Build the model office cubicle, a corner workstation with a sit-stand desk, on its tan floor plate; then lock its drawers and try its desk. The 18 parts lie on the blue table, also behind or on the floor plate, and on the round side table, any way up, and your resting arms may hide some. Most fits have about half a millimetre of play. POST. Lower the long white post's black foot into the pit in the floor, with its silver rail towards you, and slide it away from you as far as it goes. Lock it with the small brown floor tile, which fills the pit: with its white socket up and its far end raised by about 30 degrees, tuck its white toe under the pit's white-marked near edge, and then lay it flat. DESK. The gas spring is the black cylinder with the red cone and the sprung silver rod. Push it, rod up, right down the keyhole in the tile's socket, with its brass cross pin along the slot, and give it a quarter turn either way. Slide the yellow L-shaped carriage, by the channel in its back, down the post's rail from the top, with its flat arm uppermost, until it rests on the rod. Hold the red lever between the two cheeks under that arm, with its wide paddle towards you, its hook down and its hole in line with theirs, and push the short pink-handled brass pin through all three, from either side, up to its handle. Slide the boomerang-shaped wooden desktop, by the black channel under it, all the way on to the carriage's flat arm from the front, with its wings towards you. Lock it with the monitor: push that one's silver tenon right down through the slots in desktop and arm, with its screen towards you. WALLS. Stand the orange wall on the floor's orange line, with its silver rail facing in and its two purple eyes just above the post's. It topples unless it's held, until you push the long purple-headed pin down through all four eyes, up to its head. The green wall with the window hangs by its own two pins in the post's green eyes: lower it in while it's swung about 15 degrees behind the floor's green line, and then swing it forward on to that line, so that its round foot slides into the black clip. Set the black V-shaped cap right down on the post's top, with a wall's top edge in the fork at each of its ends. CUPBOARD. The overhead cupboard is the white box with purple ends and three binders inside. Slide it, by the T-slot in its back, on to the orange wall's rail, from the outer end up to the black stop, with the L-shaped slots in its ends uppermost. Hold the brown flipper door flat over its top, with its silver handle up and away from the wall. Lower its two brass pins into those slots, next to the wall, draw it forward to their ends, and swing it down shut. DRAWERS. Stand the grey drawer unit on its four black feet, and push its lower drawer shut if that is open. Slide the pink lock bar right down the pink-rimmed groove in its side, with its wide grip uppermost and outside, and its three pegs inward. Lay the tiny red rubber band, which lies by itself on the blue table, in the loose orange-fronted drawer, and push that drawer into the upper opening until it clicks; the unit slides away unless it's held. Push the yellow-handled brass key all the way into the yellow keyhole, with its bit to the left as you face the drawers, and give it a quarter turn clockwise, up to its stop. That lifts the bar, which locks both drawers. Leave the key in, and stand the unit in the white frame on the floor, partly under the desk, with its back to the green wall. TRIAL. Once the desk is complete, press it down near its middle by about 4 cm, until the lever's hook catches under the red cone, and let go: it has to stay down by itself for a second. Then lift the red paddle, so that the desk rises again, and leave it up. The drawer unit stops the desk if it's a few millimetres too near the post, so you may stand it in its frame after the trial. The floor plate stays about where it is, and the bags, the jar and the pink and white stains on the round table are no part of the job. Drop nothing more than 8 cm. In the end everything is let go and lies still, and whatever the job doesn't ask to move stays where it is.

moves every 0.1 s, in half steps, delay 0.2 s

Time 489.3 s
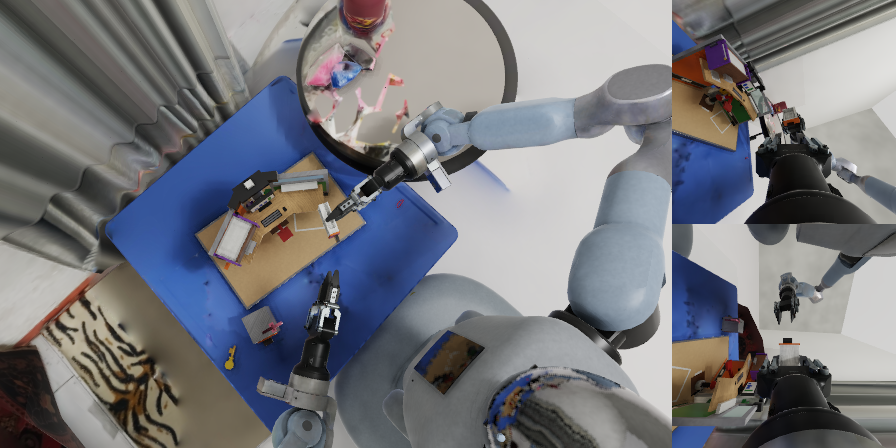C581 R496756291421495439507400498045e629707329 L499759268520507598535406499036e444694139

L499498507502496479500
L500496509502496479500
L498496510503496479500e505524497
L499498507502496486500e506520495
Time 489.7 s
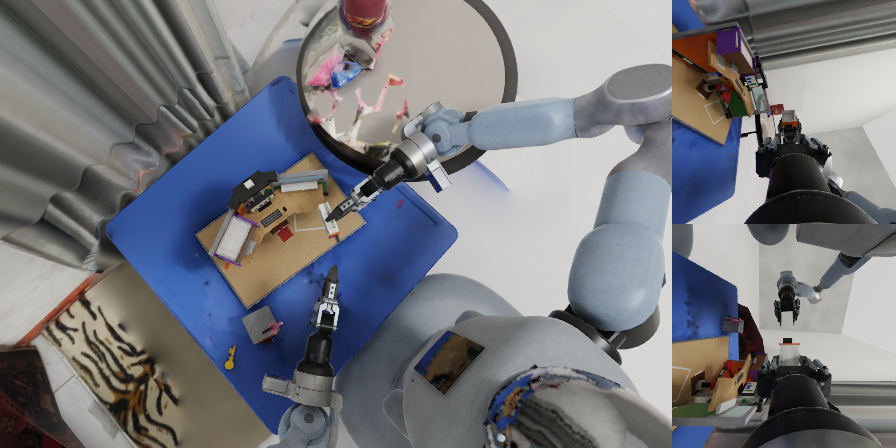C581 R496756291421495439507400498045e628706329 L499757270517501599515401499036e443698141

Re494492505 L496502502
Re494492505
hold
hold
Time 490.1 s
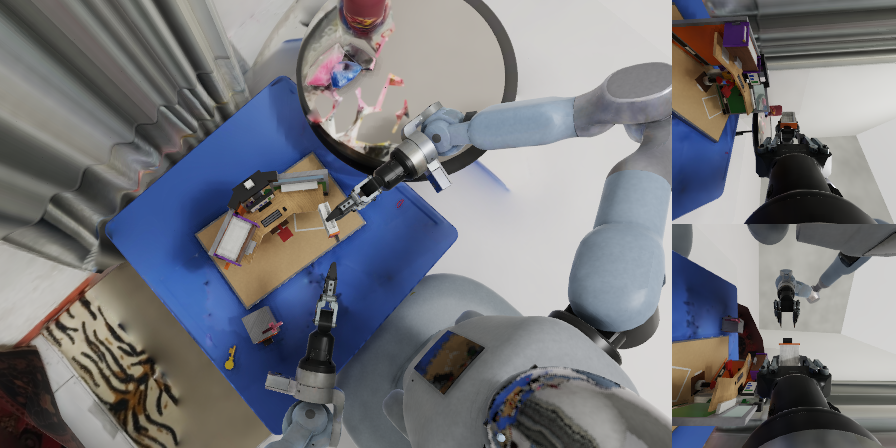C581 R496756291421495439507400498045e628706329 L499757272515499599507400498036e444701142

hold
L502504519
L504504533
L508504536500498500500
L503504521
